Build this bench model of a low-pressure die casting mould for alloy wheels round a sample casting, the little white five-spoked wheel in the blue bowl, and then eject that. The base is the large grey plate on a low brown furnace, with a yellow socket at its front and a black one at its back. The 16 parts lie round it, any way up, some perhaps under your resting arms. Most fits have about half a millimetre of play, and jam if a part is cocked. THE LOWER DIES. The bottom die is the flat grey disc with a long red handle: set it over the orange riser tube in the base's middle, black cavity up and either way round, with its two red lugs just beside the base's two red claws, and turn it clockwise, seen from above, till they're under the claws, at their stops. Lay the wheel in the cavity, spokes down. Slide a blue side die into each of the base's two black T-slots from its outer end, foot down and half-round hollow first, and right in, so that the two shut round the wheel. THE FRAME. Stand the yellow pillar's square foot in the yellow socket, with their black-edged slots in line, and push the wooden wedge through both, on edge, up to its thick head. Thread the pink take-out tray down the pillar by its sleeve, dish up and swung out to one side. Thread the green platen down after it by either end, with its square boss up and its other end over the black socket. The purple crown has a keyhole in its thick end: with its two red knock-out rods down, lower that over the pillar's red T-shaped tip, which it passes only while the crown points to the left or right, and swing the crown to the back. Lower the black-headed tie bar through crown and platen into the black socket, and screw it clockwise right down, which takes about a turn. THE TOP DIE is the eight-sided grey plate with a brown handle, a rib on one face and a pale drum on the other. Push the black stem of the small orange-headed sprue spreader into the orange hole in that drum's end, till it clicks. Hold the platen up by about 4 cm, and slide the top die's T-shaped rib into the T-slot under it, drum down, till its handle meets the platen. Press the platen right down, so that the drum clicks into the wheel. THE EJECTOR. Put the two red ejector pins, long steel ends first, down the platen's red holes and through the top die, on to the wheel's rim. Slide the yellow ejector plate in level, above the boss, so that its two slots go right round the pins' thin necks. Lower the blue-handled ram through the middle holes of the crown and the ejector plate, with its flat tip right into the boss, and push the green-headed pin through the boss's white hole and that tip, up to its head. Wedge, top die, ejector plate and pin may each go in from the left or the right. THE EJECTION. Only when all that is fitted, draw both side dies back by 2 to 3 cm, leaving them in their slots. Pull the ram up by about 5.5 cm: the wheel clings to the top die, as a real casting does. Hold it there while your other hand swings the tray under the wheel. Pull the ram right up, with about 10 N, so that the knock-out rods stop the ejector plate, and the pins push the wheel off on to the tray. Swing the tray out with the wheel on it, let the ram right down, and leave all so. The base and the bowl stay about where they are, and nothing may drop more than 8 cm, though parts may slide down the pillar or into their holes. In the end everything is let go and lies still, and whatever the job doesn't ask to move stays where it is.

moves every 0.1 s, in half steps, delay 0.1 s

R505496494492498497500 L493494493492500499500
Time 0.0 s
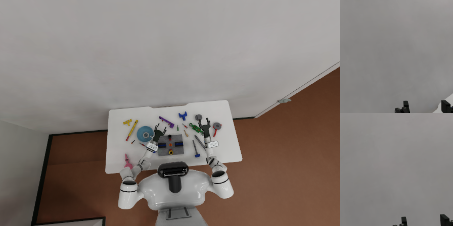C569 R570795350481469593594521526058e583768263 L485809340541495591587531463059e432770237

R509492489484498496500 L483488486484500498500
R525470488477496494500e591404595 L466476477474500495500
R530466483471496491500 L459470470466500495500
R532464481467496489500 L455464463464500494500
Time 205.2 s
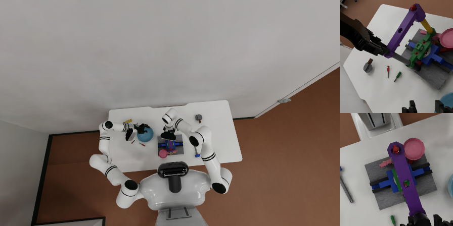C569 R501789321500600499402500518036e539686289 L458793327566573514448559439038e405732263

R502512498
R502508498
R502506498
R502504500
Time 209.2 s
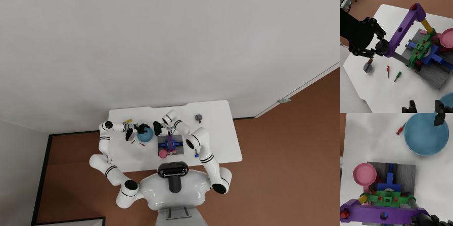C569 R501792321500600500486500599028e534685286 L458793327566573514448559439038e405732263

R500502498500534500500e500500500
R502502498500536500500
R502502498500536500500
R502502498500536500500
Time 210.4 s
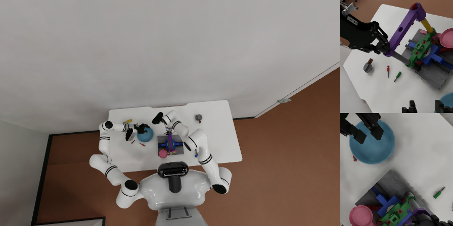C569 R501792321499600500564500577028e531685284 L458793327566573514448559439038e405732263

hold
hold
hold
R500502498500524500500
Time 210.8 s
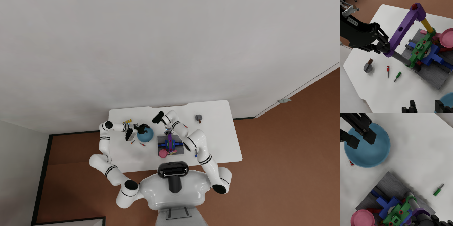C569 R501792321500600500565500576028e530686283 L458793327566573514448559439038e405732263

R500502498500546500500
R500502498498576500500
R500502498498600500500
R500500496500604500500
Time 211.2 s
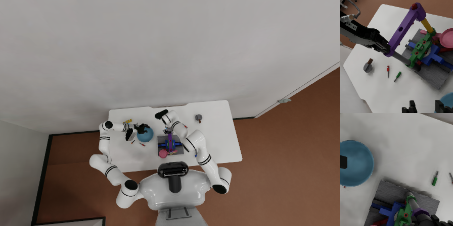C569 R501792321500600500592500538028e529686282 L458793327566573514448559439038e405732263

R498500496500604500500
R498500498500604500500
R496500498500604500500
R496498498500604500500
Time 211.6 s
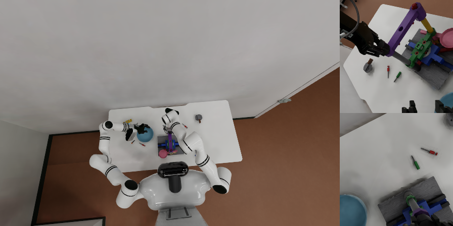C569 R502792321500600500586500449028e526687280 L458793327566573514448559439038e405732263

R496498498500604500500e496506500
R496498500500604500500e498506500
R498498500500604500500
R498498500500604500500
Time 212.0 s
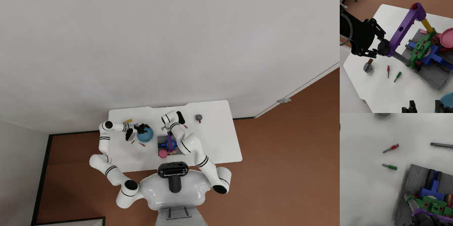C569 R502793321500600500531500405028e525688279 L458793327566573514448559439038e405732263

R496496500500604502500
R494496499500604502500
R494496499500604500500
R494496501500604500500
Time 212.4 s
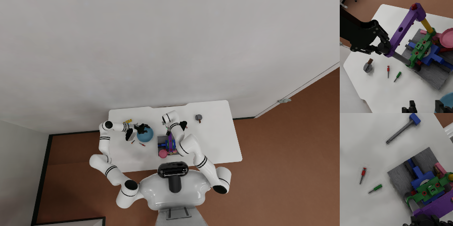C569 R502793321501600499443500418028e522690277 L458793327566573514448559439038e405732263

R494494501502604500500
R496494502502604500500
R496494504502604500500e496498496
R496494504502604500500e498498496
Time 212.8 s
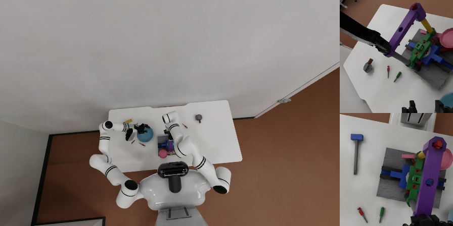C569 R502793320500600499401500486028e520691276 L458793327566573514448559439038e405732263

R498494504502604500500
R498494504502604500500
R498496502500604500500
R500498502500604500500
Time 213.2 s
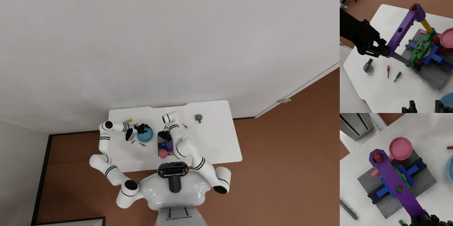C569 R501792321500600500416500555027e519691274 L458793327566573514448559439038e405732263

R500500500500604500507
R500500500500606498500
R500500498500606498507
R500500496500580500500e498498498
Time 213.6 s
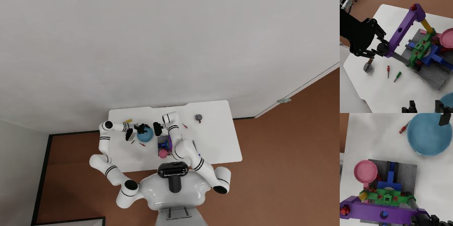C569 R501792322500600500493500600026e517693273 L458793327566573514448559439038e405732263

R501500494498556500507e502496500
R503500494498530500500
R503500494498506500500
R503502494
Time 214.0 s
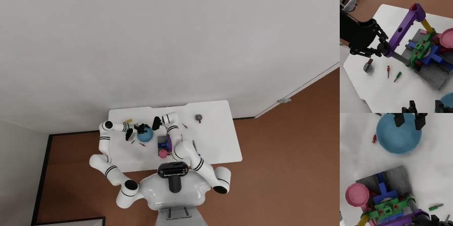C569 R501792322499600501518499598028e517693273 L458793327566573514448559439038e405732263

R503502494
R503500494
R503500494
R503502494
R503502494
R503500494
R503500494
R503500494
R502500496
R502500496
R502500496498502500514
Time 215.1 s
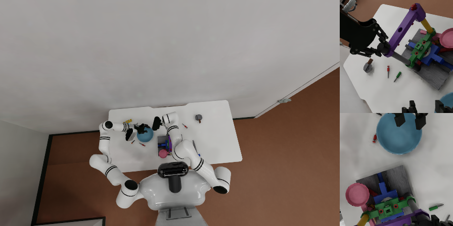C569 R501792322499600501518499598028e517693272 L458793327566573514448559439038e405732263

R500502496498500498511
R500500498500500500506
R497500506
R495498506
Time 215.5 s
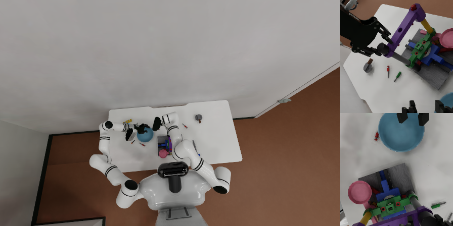C569 R502792320500600499518501598039e517693273 L458793327566573514448559439038e405732263

R495498506
R495498506
R496498504
hold
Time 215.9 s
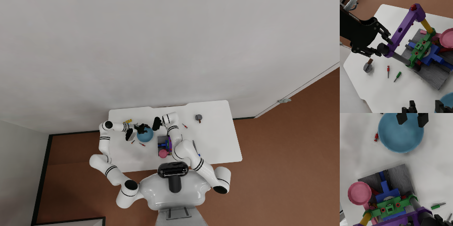C569 R501792321500600500518500598039e517693272 L458793327566573514448559439038e405732263

hold
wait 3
R502478500
R502458500
R512456505502504498500
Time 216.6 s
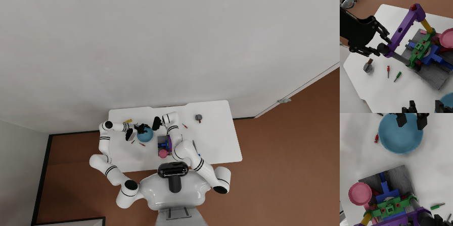C569 R501788321499600500518501598039e517691271 L458793327566573514448559439038e405732263

R522466506506506501500
R548488507512512501500
R561504512516518504500
R545506508512514503500
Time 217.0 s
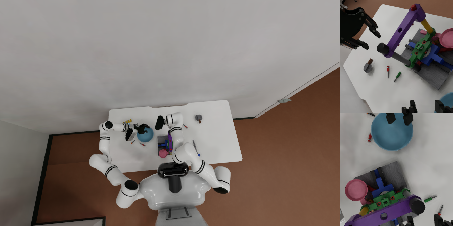C569 R511786322499600507527494596039e518685267 L458793327566573514448559439038e405732263

R543506508512514505500
R555512509516518506500
R563514510516520504500
R559516512517520508500
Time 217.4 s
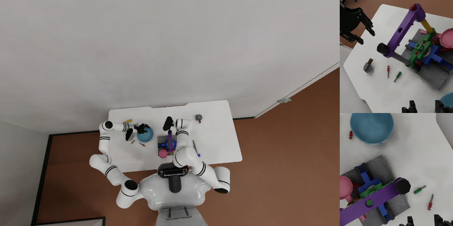C569 R520788324497599515536487592039e518681264 L458793327566573514448559439038e405732263

R563520512519522508500e533464513
R557516510515520508500
R555518511515520510500
R561528514517526512500
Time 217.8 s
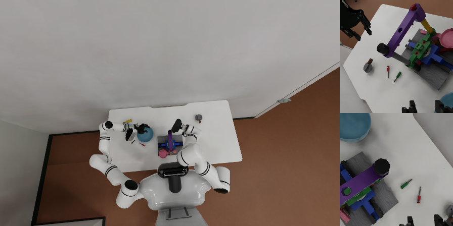C569 R532792326495596528548478585039e524675267 L458793327566573514448559439038e405732263

R553524509513524509500
R557526510513530511500
R555538509517530516500
R543534508515520510500
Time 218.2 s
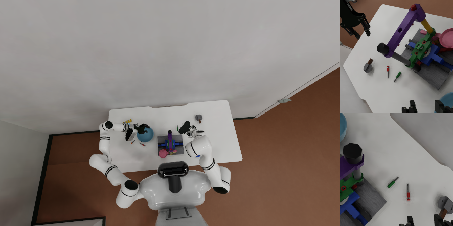C569 R544798328492591541565473571039e530677276 L458793327566573514448559439038e405732263

R544538502513518509500
R550544505517520514500
R546540501511516509500
R544542498511516511495
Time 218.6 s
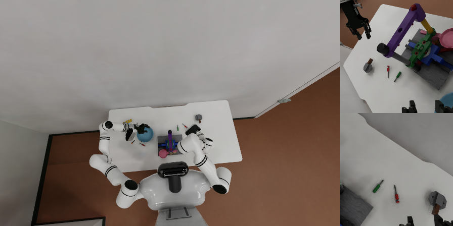C569 R553805330491585551575472560039e525696282 L458793327566573514448559439038e405732263

R550544505517518516495
R549540497511516509500e544572546
R542544498511516511500e558570544
R541548508516520520500
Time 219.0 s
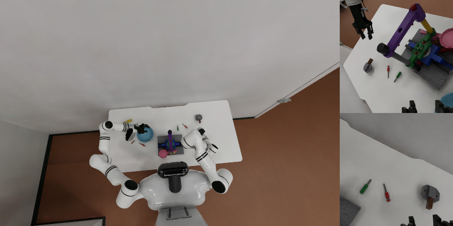C569 R560812332489578562584473548034e533712291 L458793327566573514448559439038e405732263

R538542500511516513500
R531550495511514513500
R530558505516514520500e604578522
R529552493511512515500e602554522
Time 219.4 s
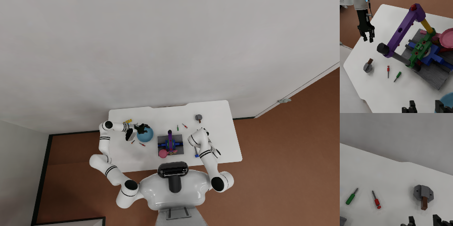C569 R566823333487570571591480537034e546727295 L458793327566573514448559439038e405732263

R536546502512518517500
R527554507516516520500
R523552494511512515500e584560484
R515548491509510515500e584546482
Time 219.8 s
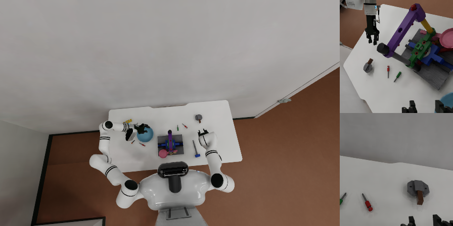C569 R571832333486561578596488526034e563740295 L458793327566573514448559439038e405732263

R522538502509510515500
R518536498507508511500
R506532497505506509500e549530475
R503528494503504508500e552524477
